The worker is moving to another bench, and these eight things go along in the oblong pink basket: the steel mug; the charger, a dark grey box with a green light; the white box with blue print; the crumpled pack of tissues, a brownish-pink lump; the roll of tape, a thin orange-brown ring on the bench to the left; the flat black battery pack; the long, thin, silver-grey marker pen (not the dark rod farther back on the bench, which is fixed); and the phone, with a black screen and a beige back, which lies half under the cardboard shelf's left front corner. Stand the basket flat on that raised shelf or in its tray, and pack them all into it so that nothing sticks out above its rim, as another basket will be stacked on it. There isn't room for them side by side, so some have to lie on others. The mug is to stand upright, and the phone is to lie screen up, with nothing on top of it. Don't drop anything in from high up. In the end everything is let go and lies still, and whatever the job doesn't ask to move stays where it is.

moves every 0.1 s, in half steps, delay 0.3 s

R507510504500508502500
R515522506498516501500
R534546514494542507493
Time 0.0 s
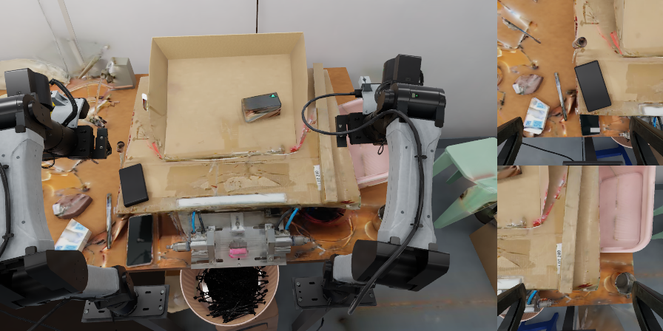C555 R567635365502587549600496503098 L408639358499590544600499504098

R551564519493564511493
R563578520492590515488
R569586519490606516491
R572586518494618515487
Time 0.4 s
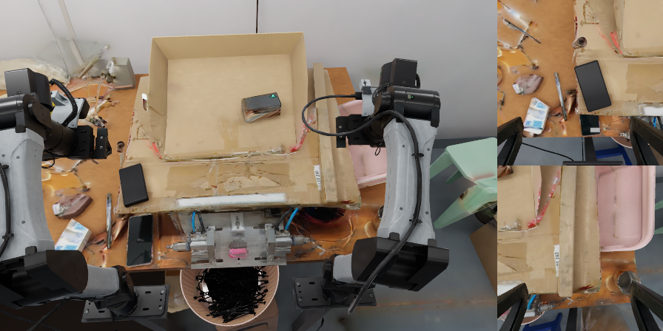C555 R569640367504588547600498494094 L408639358499590544600499504098

R574582518497624512490
R575582514502628509486
R578582517507630504491
R579588513510624500489
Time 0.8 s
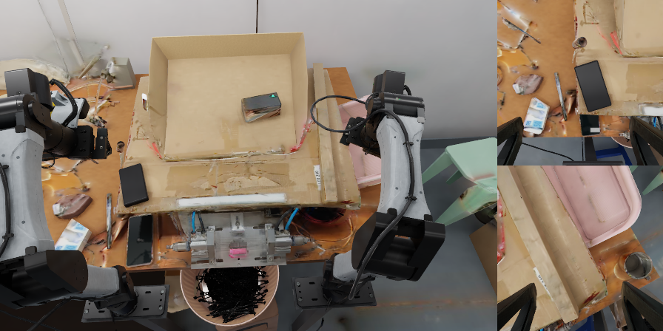C555 R578655371518592536586503449077 L408639358499590544600499504098

R577590513511618497492
R568582507509592496494
R558572506508568494500
R543548500506540493500
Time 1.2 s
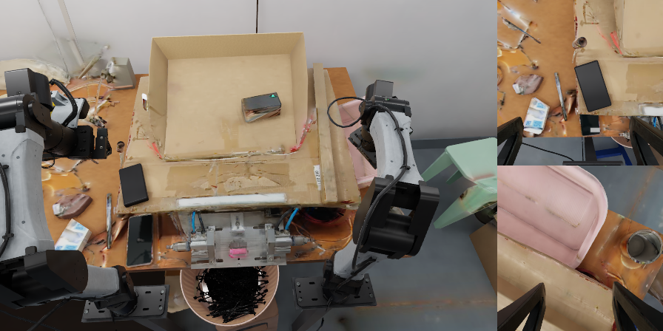C555 R588670375532592521542506409061 L408639358499590544600499504098

R530532497503524495500
R519516497501514494500
R515508498499508496500
R511504497499506496500
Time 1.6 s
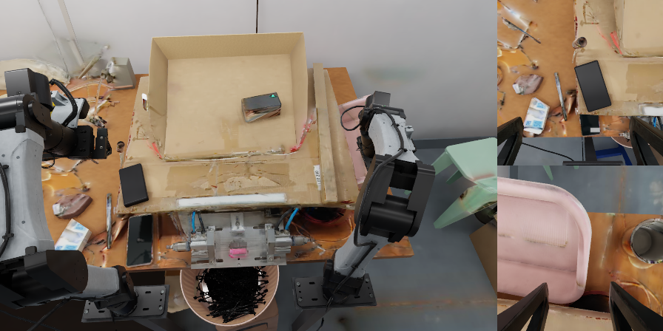C555 R596682377538592512512508401057 L408639358499590544600499504098

R511504497499506496500
R511502497499506496500
R511502497499506496500
R511502499499506496500
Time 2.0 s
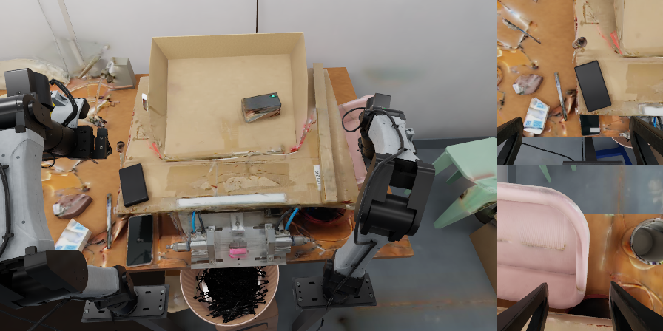C555 R597683377539592511509508401057 L408639358499590544600499504098

R511502499499504496500
R511502499499504496500
R511502499
R509502498
R509502498
R509502498
R511502499499504496500
R511502499499504496500
R509502498
R509502498
R507502498
R507502498
R506502499
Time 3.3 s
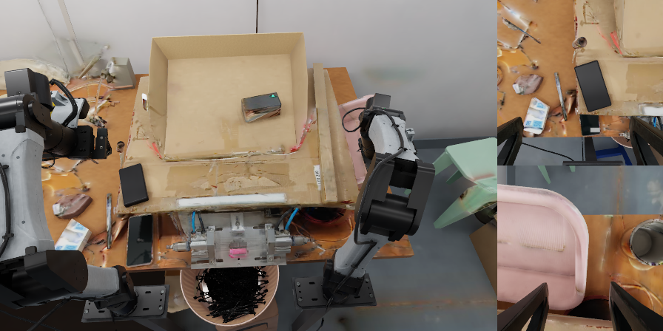C555 R597683377539591511509508401057 L408639358499590544600499504098

R506500499
R506502499
R506502499
R506502499
R506502499
R512514501
R518528502503502497500
R526554502
R531570501500500498500
R531576499
R529574499494496501500
R520554501493494502500
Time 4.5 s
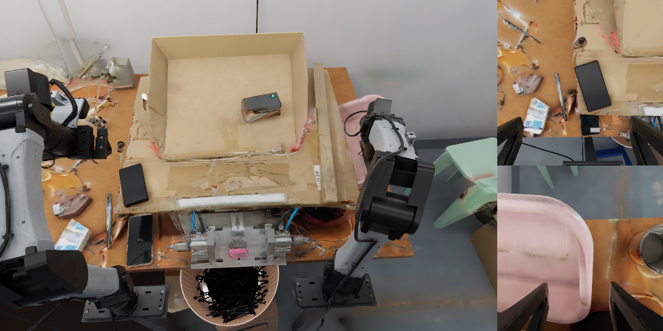C555 R601688379542590514506513401057 L408639358499590544600499504098

R514540501495494503500
R505520503498492501500
R500510502498494501500
R496504501497494503460
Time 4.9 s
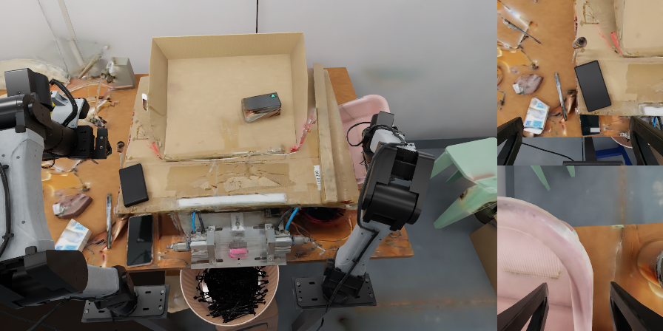C555 R606700379542590512505511401057 L408639358499590544600499504098

R496504501500494502460
R496502501500494502465
R496502501500494502482
R496502501500496502483
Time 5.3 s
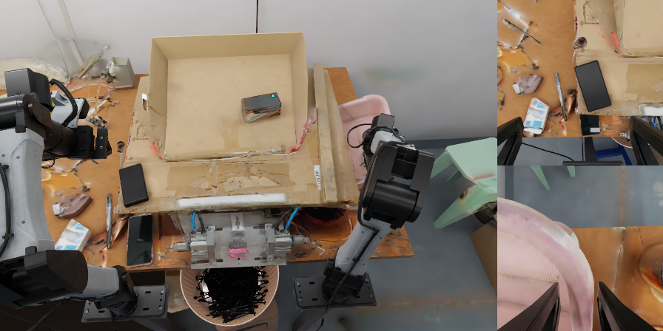C555 R607701379543590512506511401028 L408639358499590544600499504098

R496502501500496502483
R496502501
R496502501
R496502501
R496502501
R496502501
R496502501
R496502501
R496502501
R500486500
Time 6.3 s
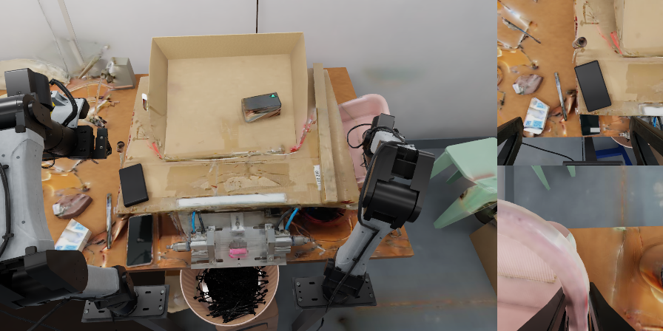C555 R607701379543590512506511401019 L408639358499590544600499504098

R504472499
R540448495504498501490
R578426494506498499490
R607396477511502499490
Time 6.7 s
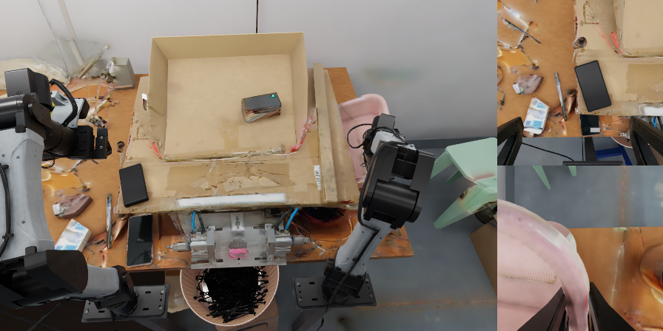C555 R607701379542590513507511401019 L408639358499590544600499504098

R623372460514508495490
R590344444519508497490
R553322437525506498490
R515306440530498512490
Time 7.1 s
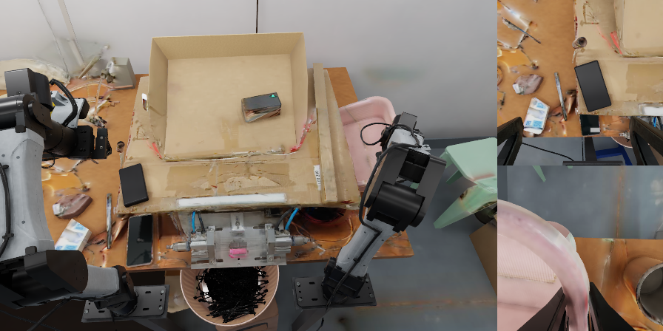C555 R615697373535593510509507401019 L408639358499590544600499504098

R500300449534490521490
R465326465531464524490
R432356475527440523490
R387394491522410520490
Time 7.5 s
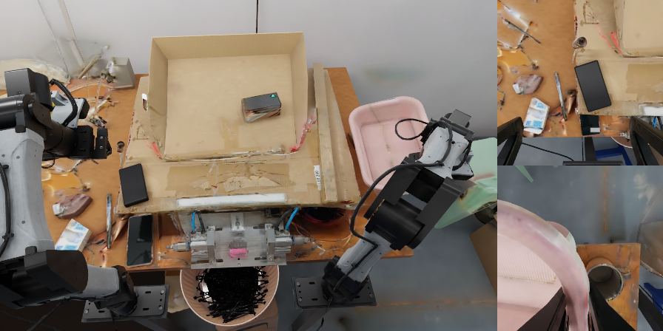C555 R622677356525596507503507400019 L408639358499590544600499504098

R361416505519390513490
R347434518526380502490
R341444529532374497490
R334460539525394500490
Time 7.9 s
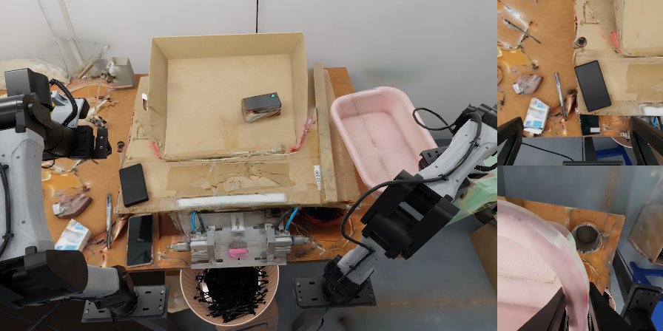C555 R610661347502599513527512405019 L408639358499590544600499504098

R330476547514414501490
R336488563503436503490
R347492571497450503490
R356494582496462501490
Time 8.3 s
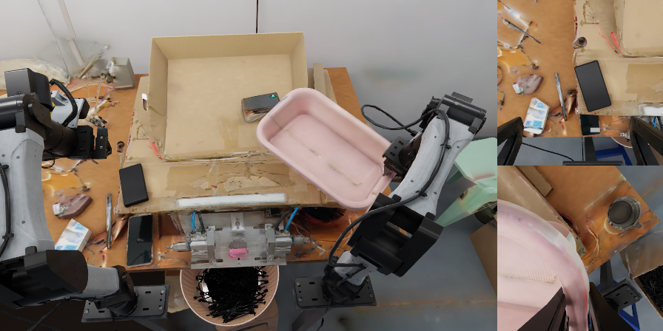C555 R584655351491598518579518441019 L408639358499590544600499504098

R364492592496468499490
R366486595503470497490
R366482595509468498490
R368486591513466499490
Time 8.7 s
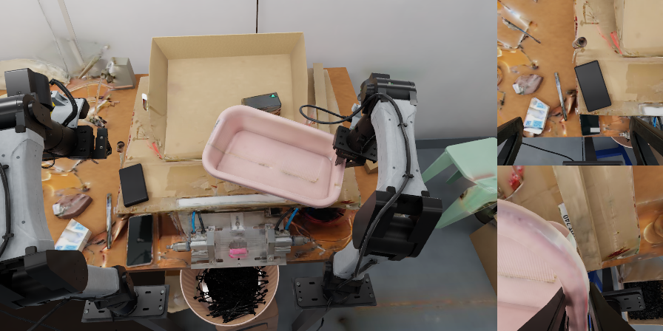C555 R557657362485599508595516475019 L408639358499590544600499504098

R374490586515466499490
R403510567507476498490
R432528551501486494490
R463524532501494496490
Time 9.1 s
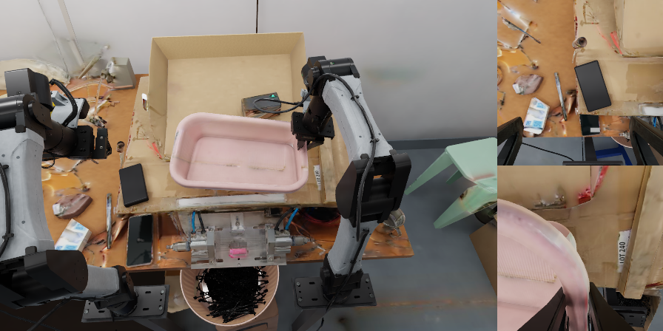C555 R535660377487599504599513499019 L408639358499590544600499504098

R478514523503500497490
R486492517508502502490
R486484513508502502490
R485482511507502504490
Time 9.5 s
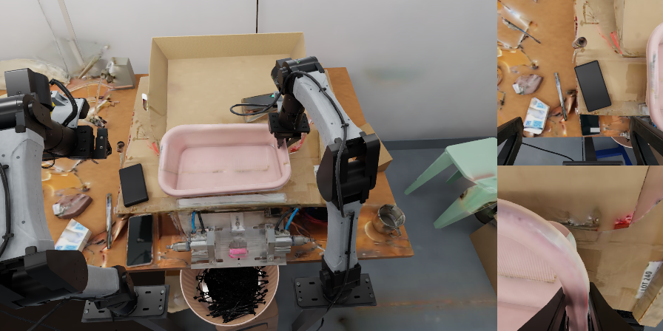C555 R525668383491600498599509509019 L408639358499590544600499504098

R485482509507502504490
R485482509507502506490
R485482509507502506490
R485482509507502506490
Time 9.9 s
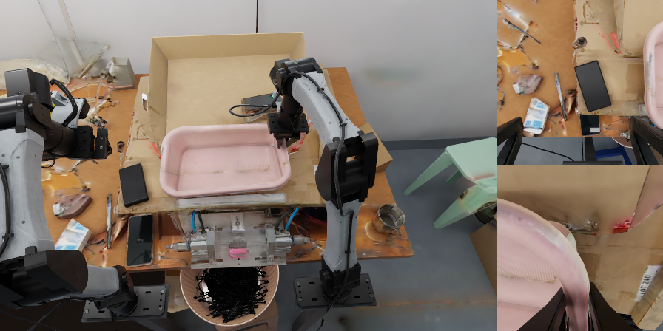C555 R525668384493600499599507509019 L408639358499590544600499504098

R486482507507502506490
R486482507505502505490
R486482507505502505490
R486482507505502505490
R486482505505502505490
R486482505505502505490
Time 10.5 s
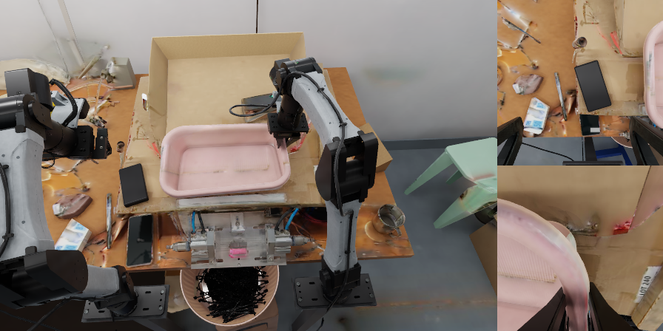C555 R525668384493600500599507509019 L408639358499590544600499504098

R486482505505502505490
R486482505505502505490
R486482505505502505490
R489486503
R492490500
R496494499
R496494499
R496496499
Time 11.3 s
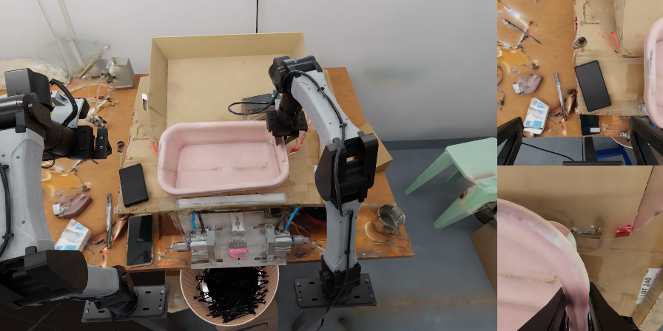C555 R524667385491600502599508510019 L408639358499590544600499504098

R496496499
R496496499
R496496499
R498496500
R497510497
R497526495
R498536491
R501536480
R500514482
R502500484
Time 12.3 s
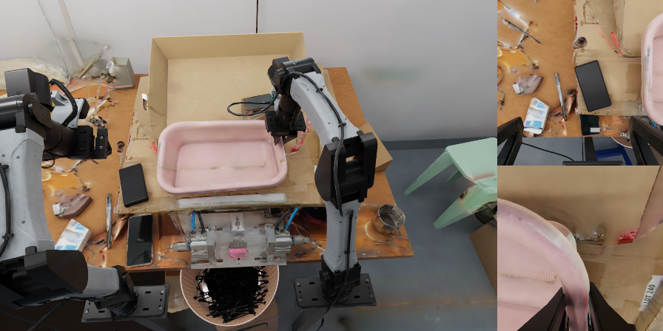C555 R523670387491600503599509510019 L408639358499590544600499504098

R502498484498502500528
R502498484498502500528
R504498484499502498521
R509498488
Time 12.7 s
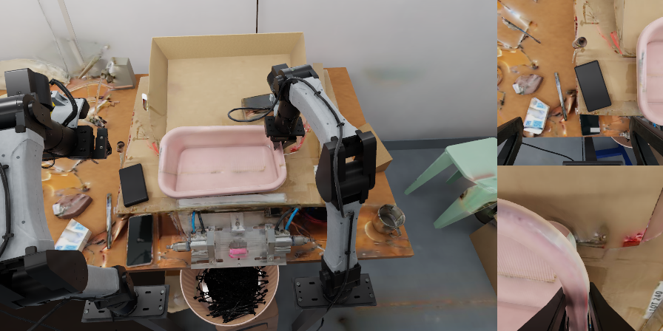C555 R523673386490600502599509510022 L408639358499590544600499504098

R511500488
R511498488
R510488494
R506476501
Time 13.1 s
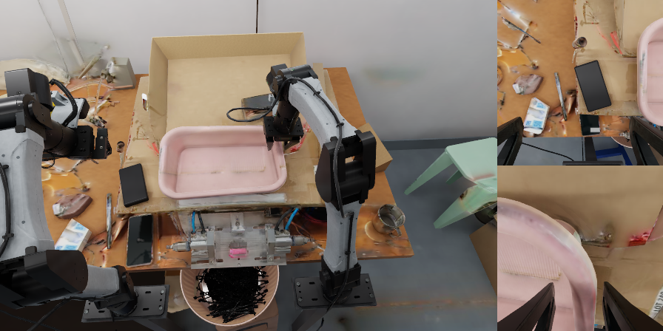C555 R522673386489599502599511510045 L408639358499590544600499504098

R509446504507502498500
R513430505510502500500
R559444486508498500500
R601456473506494501500
R641482454504492501500
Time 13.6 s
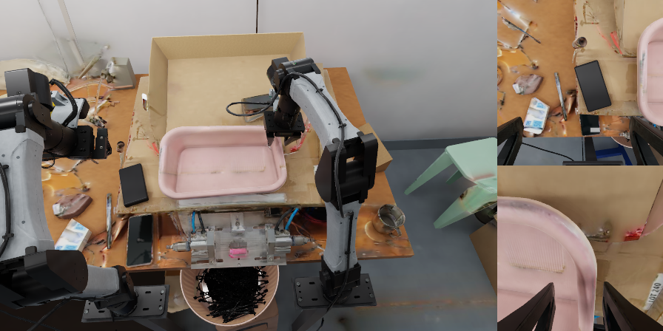C555 R522666385488599503599511510045 L408639358499590544600499504098

R656502442504490499500
R652526436506486499500
R647538439510482500500
R645544437512482501495
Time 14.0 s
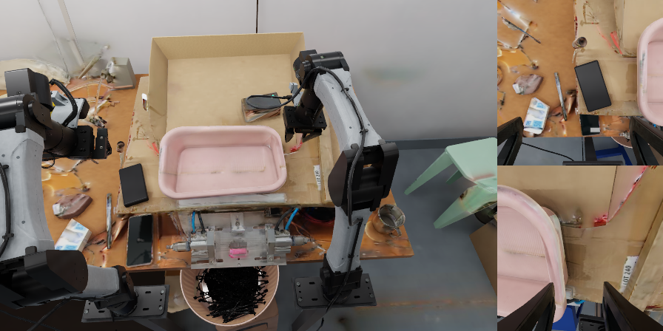C555 R536660382485599506598514510045 L408639358499590544600499504098

R641544436515482499495
R638544435517484498500
R636546434517484496500
R634548434516486494500
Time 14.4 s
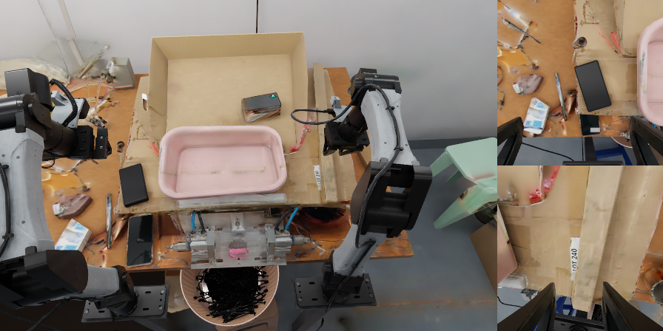C555 R562665374483598512598516511042 L408639358499590544600499504098

R631550435516488494500
R629552435515490491500
R627556436515492491500
R614568439510492492500
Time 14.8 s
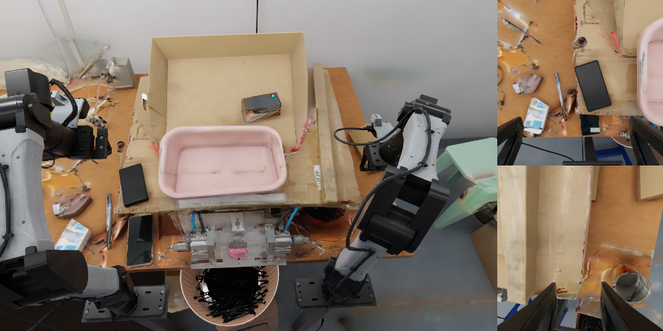C555 R587672366484596523598514511041 L408639358499590544600499504098

R601582442505492495500
R567588453500494500500
R540590462
R511576474497496505500
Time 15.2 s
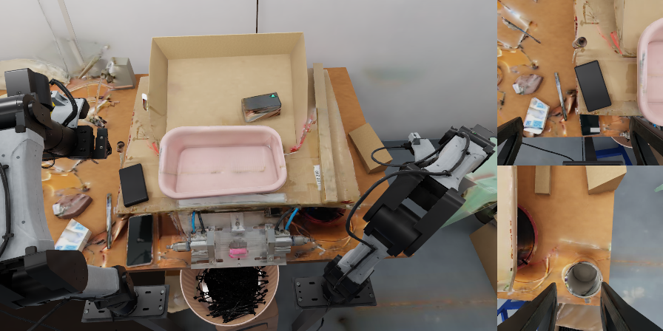C555 R611679358491594534599505510041 L408639358499590544600499504098

R495562478495496505500
R491540479495498505500
R491530479495500505500
R493526480495502505500
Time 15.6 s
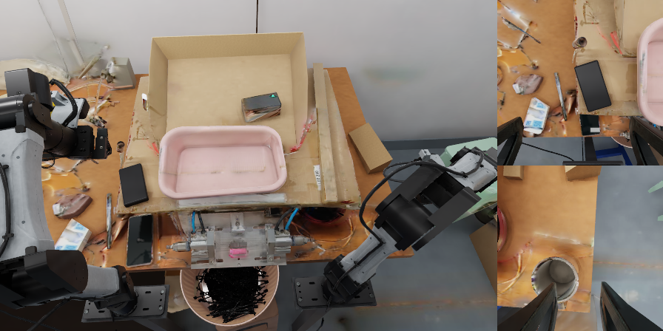C555 R619689355493593536599503512041 L408639358499590544600499504098

R491526479492502506500
R491526479492502506500
R493526480492502506500
R493526480492502506500
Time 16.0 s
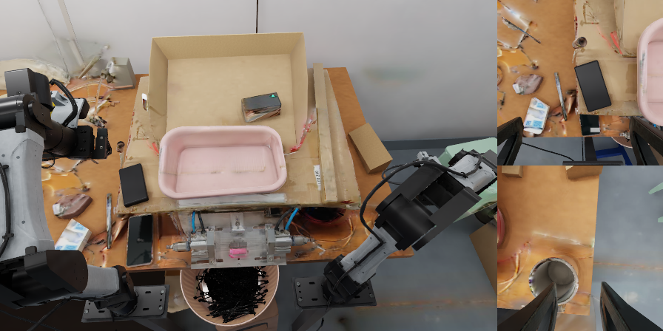C555 R619690355493593536599503513041 L408639358499590544600499504098

R493524480493502504500
R493522480495502505500
R493522480495502505500
R493522480495502505500
R493522480493502504500
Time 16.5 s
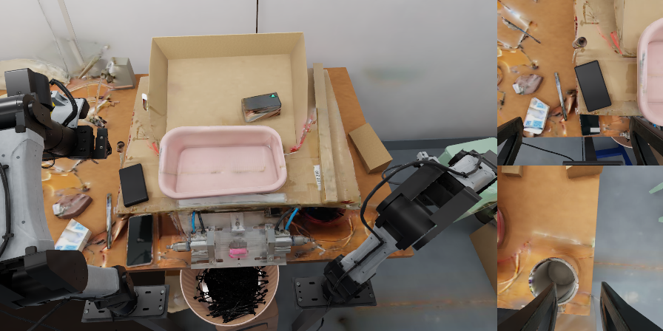C555 R619691355492593536599503513041 L408639358499590544600499504098

R493522480493502504500
R494518484495500503500
R494518484495500503500
R496518484495500503500
R495516486495502503500
R497514487495502503500
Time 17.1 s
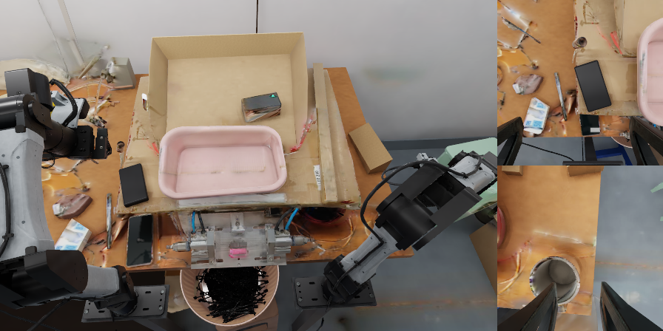C555 R619691354491593536599504513041 L408639358499590544600499504098

R495514486495502503500
R495514486495502503500
R495514486495502503500
R495514486495502503500
R495516486495502503500
R499512489
R500508492
R501506494
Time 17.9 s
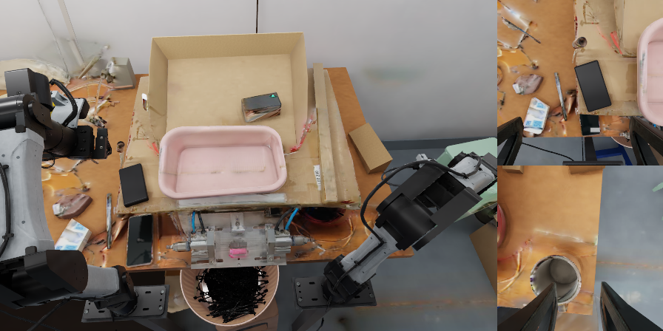C555 R618692354491593535599505513041 L408639358499590544600499504098

R501506494
R501506494 L489512501499490498500
R501506494 L477524503497480495500
R501506494 L453552505492450490500
R501506494 L429572505487424485500
R499506496 L415588504482400479500
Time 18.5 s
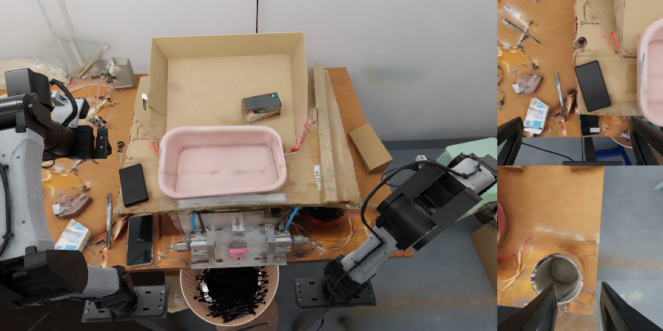C555 R618693353490593535599506512041 L408639359499590544600499505098

R499506496 L408594504481384477500
L411592503482374479500
L413588501486370482500
L414584499487366486500
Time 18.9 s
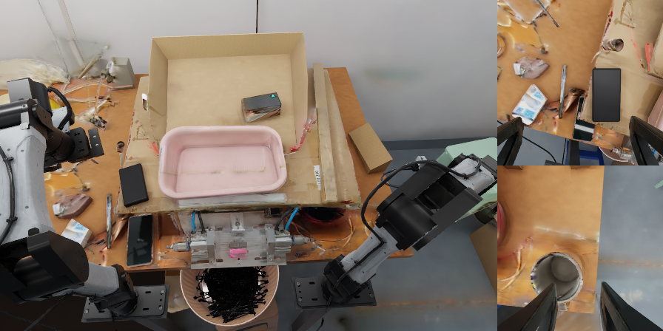C555 R618693353490594534599506512041 L397650360491593536591493540098

L414582497488364489500
L412582497491362496500
L409576502493362502500
L406572506495362511500
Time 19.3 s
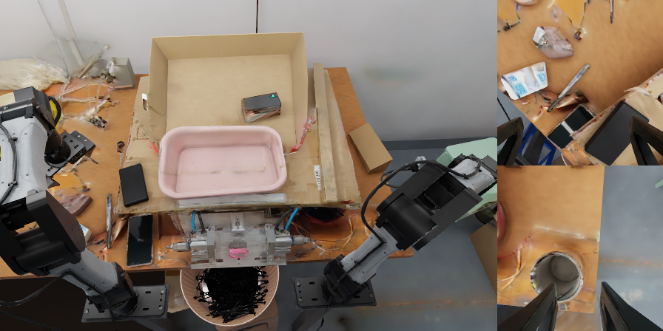C555 R618693352490594534599506512041 L384665361483597517549493587098

L403572509496362517500
L403582509497366522500
L403592507496370526500
L420590505496398524500
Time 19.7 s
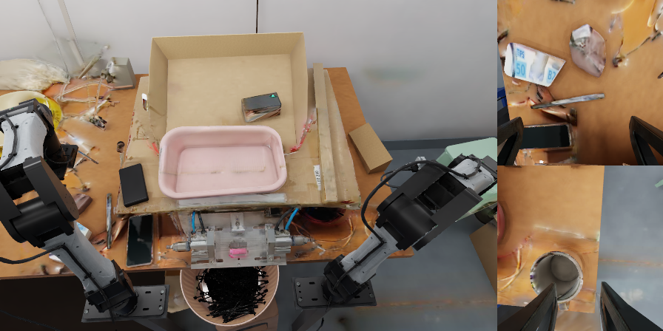C555 R618693352490594534599506512041 L371681361481598495484502599098

L437586503499426522500
L461558501500456516500
L476536498501474511500
L485520494498486508500
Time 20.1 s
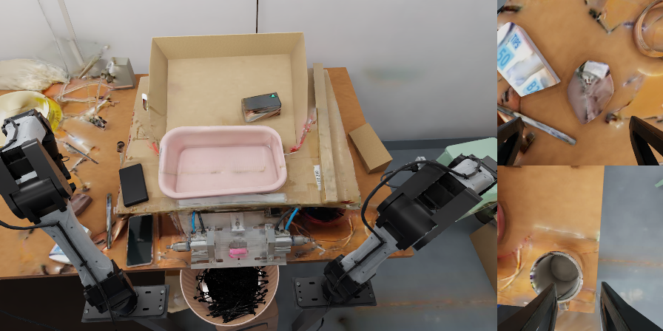C555 R618693352490594534599506512041 L359698362480596478433503574098

L490514491497492505500
L493514488493494502500
L495514488494496501500
L495514488494498501500
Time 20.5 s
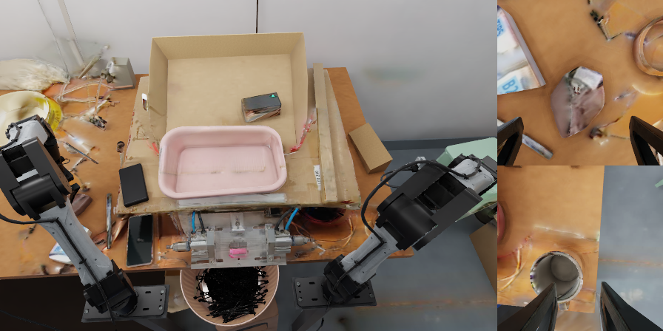C555 R618693352490594534599506512041 L356702364478595478424497565098

L494512490
L494512490
L495512488
L495510488
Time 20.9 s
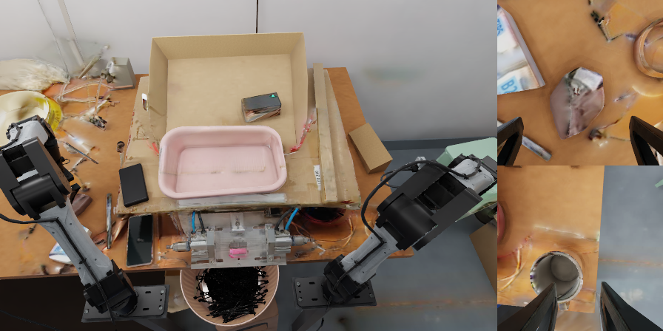C555 R618693352490594534599506512041 L356703364478595478423497564098

L495510488
L495512488
L495510488
L495510488
L495510488
L494510490
L494510490
L494510490
L494510490
L492510490
L494510490
L494510490
L496508491
L496508491
L496508491
L496508491
L496524493
L496538493496496501500
L499566489496496501500
L501584488494496499500
L504586484492496498500
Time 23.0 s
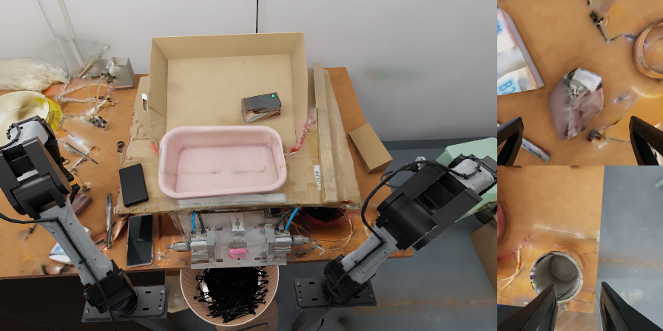C555 R618693352490594534599506512041 L356704364477595478423497564098

L504584484492498498500
L501564486494498499500
L503548486494498499500
L501528488
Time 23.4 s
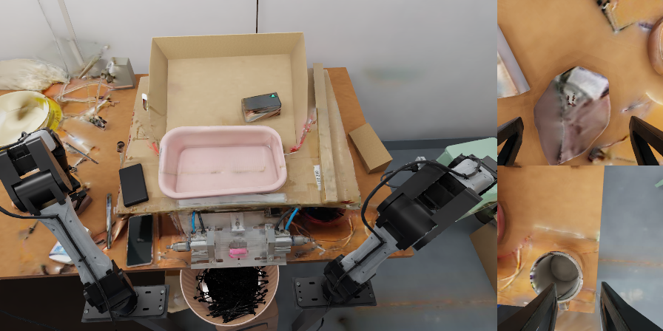C555 R618693352490594534599506512041 L355716364477595478423496563098

L501518488
L501512488
L501512488
L501512488
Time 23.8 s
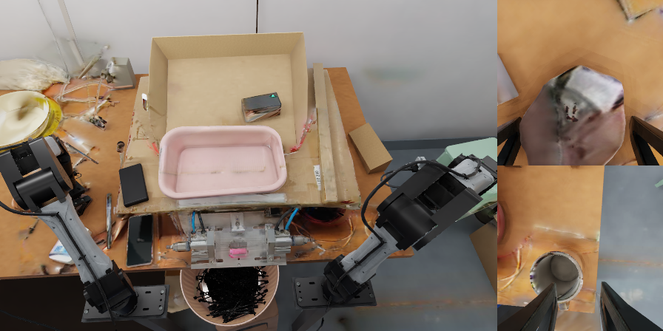C555 R618693352490594534599506512041 L356722364478595477422497563098

L500512490
L500512490
L500510490
L500508490
L500506492
L498506491
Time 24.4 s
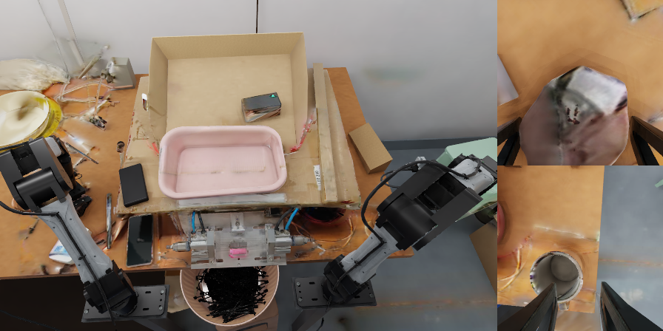C555 R618693352490594534599506512041 L356723364478595477422497563098

L498506493
L498506493
L498504493
L498504493
L498504493
L498504493
L498504493
L499504494
L499504496
L501504496
